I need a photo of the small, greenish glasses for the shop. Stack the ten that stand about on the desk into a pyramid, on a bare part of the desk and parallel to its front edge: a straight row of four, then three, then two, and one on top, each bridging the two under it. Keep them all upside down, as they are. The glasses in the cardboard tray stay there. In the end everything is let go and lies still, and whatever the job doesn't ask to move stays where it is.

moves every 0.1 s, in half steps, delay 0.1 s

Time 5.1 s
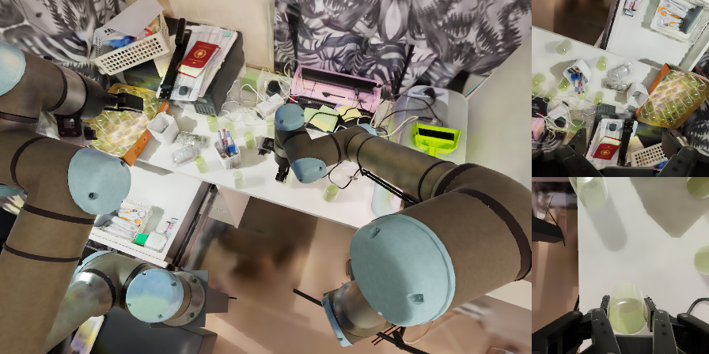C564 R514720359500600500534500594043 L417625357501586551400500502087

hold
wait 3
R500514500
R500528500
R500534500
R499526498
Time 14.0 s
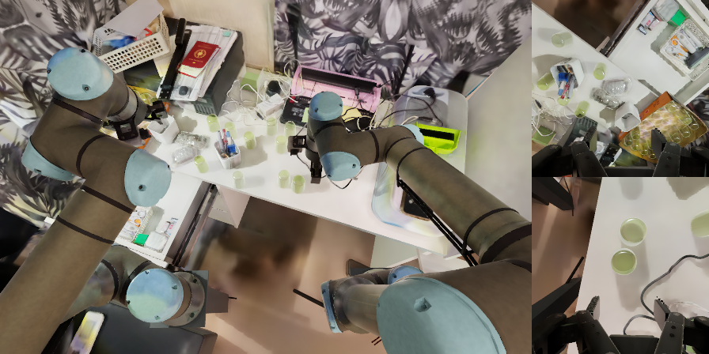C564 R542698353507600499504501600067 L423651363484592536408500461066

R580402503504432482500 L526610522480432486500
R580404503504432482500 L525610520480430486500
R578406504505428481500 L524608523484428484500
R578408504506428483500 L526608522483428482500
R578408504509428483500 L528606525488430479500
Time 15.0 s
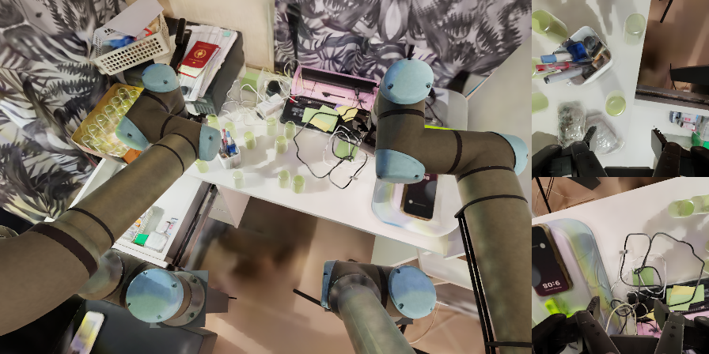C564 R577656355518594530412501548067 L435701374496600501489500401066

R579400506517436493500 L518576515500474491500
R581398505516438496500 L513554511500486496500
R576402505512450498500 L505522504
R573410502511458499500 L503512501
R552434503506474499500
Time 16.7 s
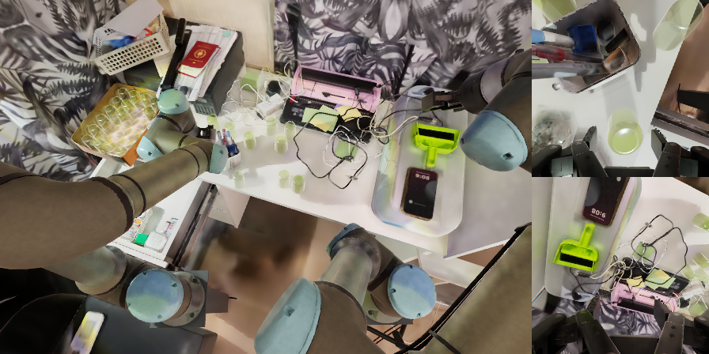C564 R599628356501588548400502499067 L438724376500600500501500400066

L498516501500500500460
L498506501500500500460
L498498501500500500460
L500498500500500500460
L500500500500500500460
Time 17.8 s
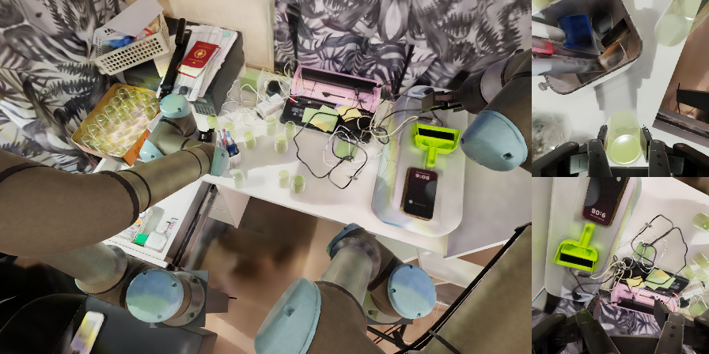C564 R599628356501588548400502499067 L438723375500600499501499400041

L533380472502510499490
L561368465502516499490
L577380466500518500490
L611424469500522500490
L629456473500522500490
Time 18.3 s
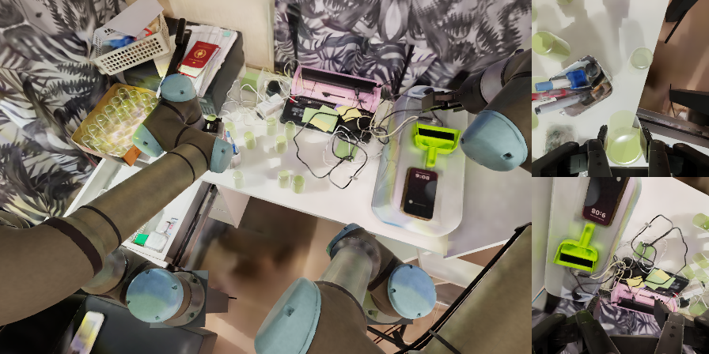C564 R599628356501588548400502499067 L452698368500600500489500401041

L647510479500524500490
L648534485500524500490
L648562490500524500490
L646566491500520500490
L625578493500516500490
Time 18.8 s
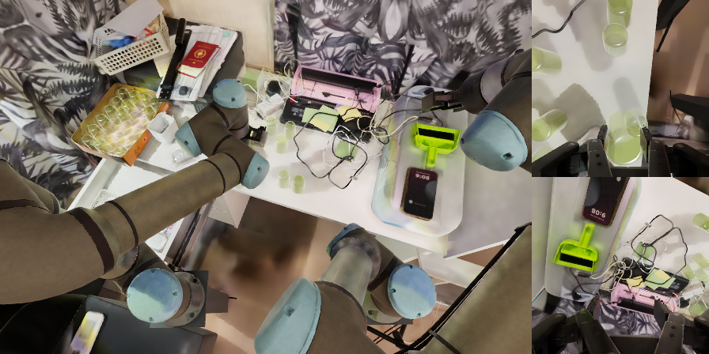C564 R599628356501588548400502499067 L481704364500600500473500404041

L605586495500512500490
L561576498500506500490
L532558500
L505528502
L503514501
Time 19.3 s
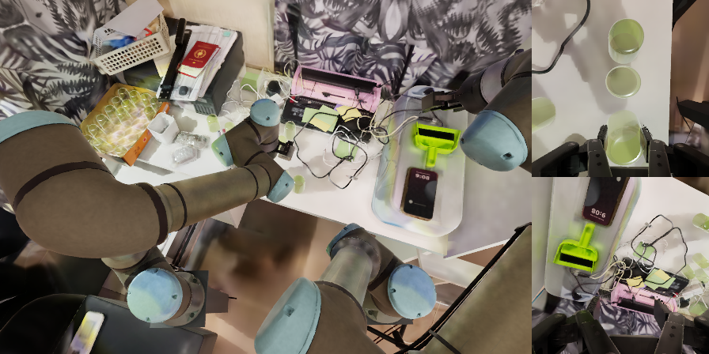C564 R599628356501588548400502499067 L498719364500600500466500406041

hold
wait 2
L505508497
L511516496
L511524496
L508526498
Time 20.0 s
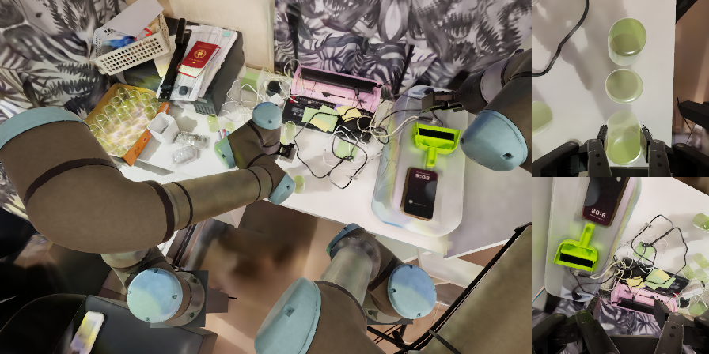C564 R599629356501588548400502499067 L500722363500600500466500406041

L503522498
L502516499
L500508500500500500525
L500504500500500500525
L500500500500500500525
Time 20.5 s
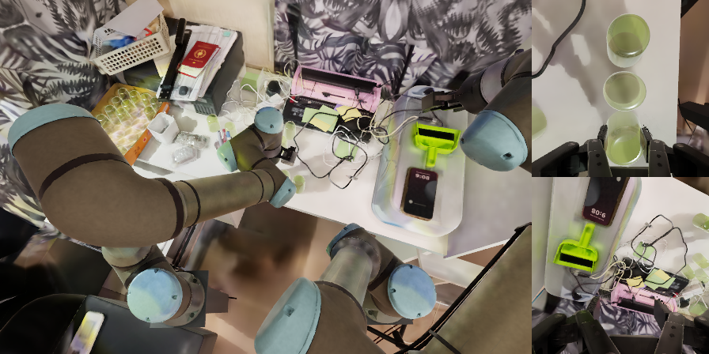C564 R599629356501588548400502499067 L501725363500600500466500406046

L500500500500500500520
L500500500500500500508
hold
hold
L499486503
L498472508
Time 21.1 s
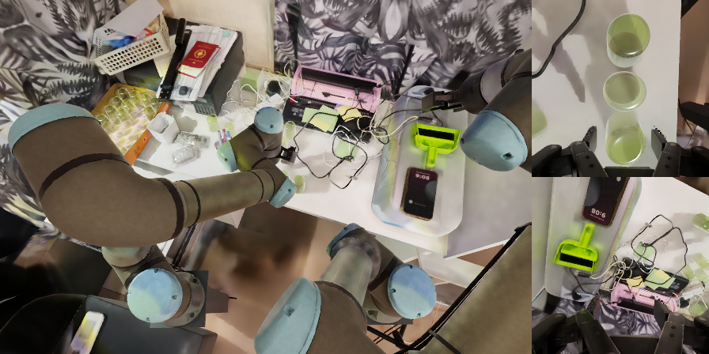C564 R599629356501588548400502499067 L501725363500600500466500406066

L474444508500504500500
L451428507500506500500
L414434494502516499500
L393454482501522497500
L389478475501524497500
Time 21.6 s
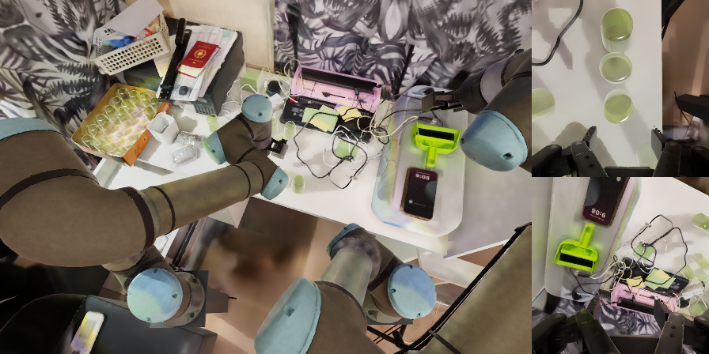C564 R599629356501588548400502499067 L488713363500600500459500409066

L402488477500520500500
L433498483500512500500
L455498489
L481498495
L493498499
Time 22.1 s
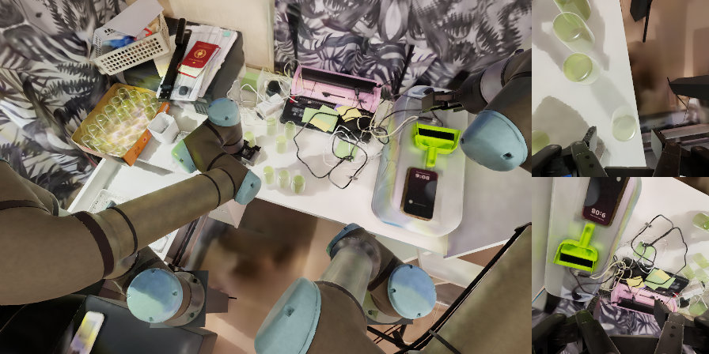C564 R599629356501588548400502499067 L473712359500600500450500413066

hold
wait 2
L501518502
L501536502
L500562500
L500570500
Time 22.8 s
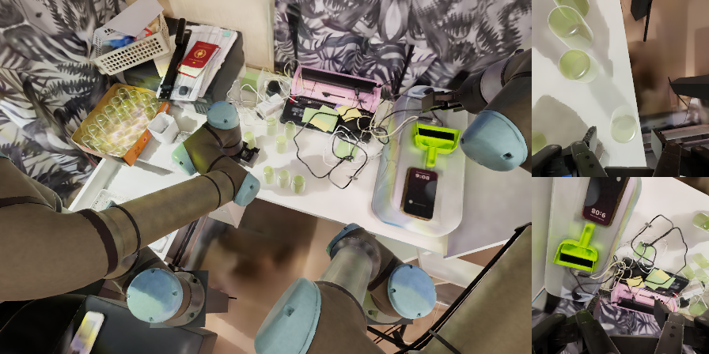C564 R599629356501588548400502499067 L473716359501600500450500413066

L500560500501500502493
L500542500501500502493
L500518500501500502460
L499506498498500501460
L500498500500500500460
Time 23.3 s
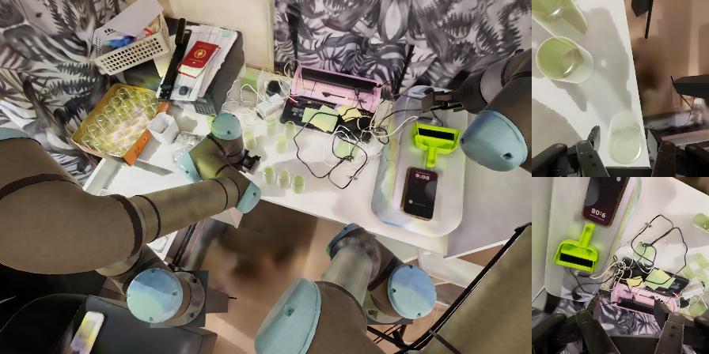C564 R599629356501588548400502499067 L473726359500600500450500413051

L500498500500500500460
L501498502500500500462
L500500500500500500462
L501498502500500500462
hold
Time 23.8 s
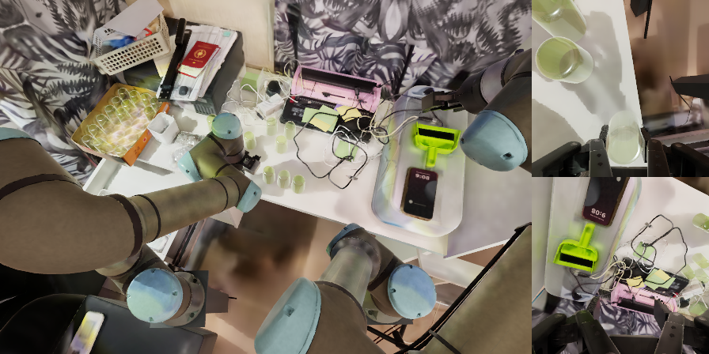C564 R599629356501588548400502499067 L473726359500600500450500413038

hold
hold
hold
L506486503
L510472506
L532454521500486500490
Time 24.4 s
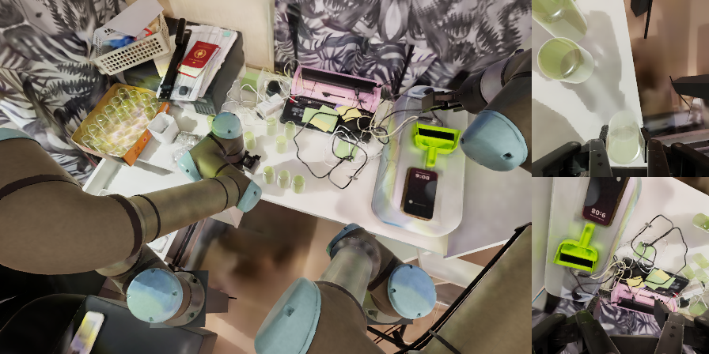C564 R599629356501588548400502499067 L474724360500600500451500413038

L552448530500472500490
L567466540500470500490
L565492537500478500490
L545518527500490500490
L528524516
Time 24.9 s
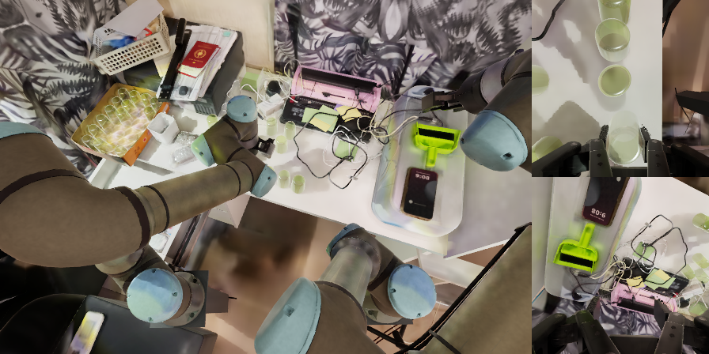C564 R599629356501588548400502499067 L485718367500600500465500406038

L510520506
L505508502
hold
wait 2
L500516500
L500530500
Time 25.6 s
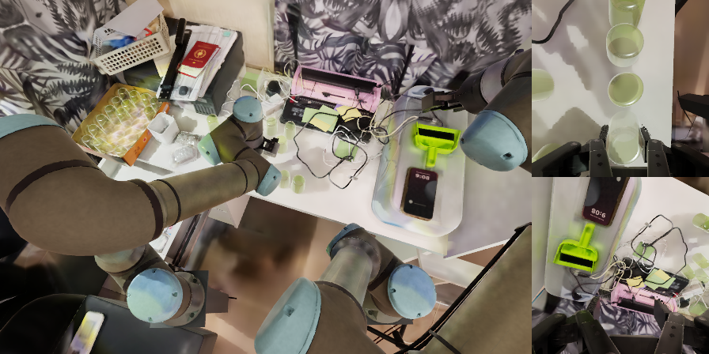C564 R599629356501588548400502499067 L487720368500600500466500406038

L500536500
L499528498
L499516498498500501528
L499510498498500501528
L499504498500500500528
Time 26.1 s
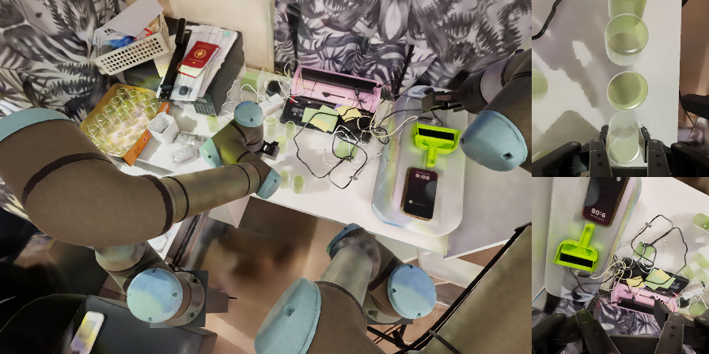C564 R599629356501588548400502499067 L488725368500600500466500406041

L499504498500500500522
L499502498500500500510
hold
hold
L501486497
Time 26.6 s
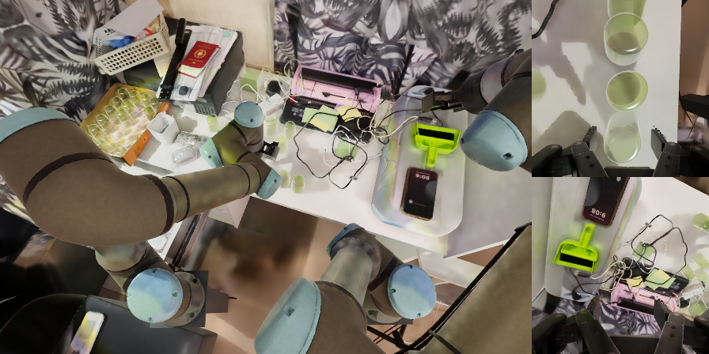C564 R599629356501588548400502499067 L487726368500600500466500406066

L504470495
L523440508500492500500
L540422521500484500500
L562430552500468500500
L571452572500456500500
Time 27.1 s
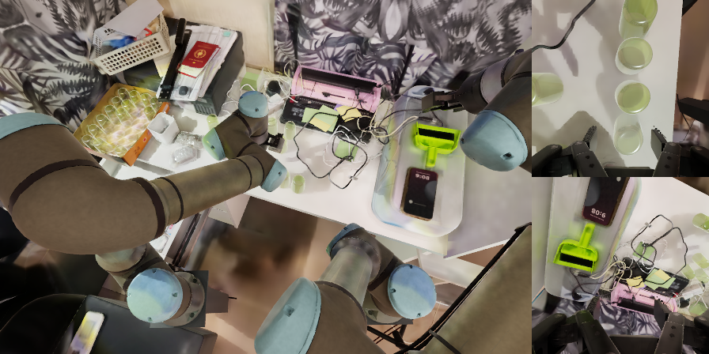C564 R599629356501588548400502499067 L492715370500600500472500404066

L577482592500446500500
L576496593500444500500
L566506584500452500500
L560508577500462500500
L541508555500478500500
